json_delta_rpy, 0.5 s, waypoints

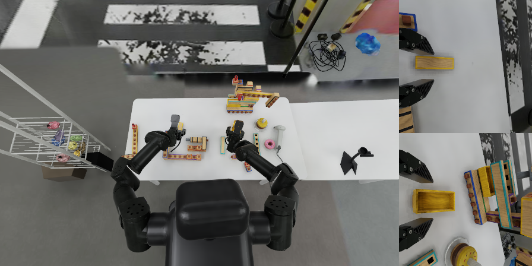R 571 -228 64, 67 -23 -71, -33 -94 -1, 69. L 578 157 62, 56 -11 -82, -18 -98 0, 49. Camera 47 22 1337, 37 0 -93, -2 -100 -1

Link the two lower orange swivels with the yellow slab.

{"right": {"position": {"x": 0.0, "y": 0.0, "z": -0.1}, "rotation": {"roll": -0.1, "pitch": 0.0, "yaw": -0.1}, "grip": 0.66}, "left": {"position": {"x": 13.1, "y": 8.7, "z": -11.9}, "rotation": {"roll": -0.1, "pitch": -0.7, "yaw": -0.5}}}
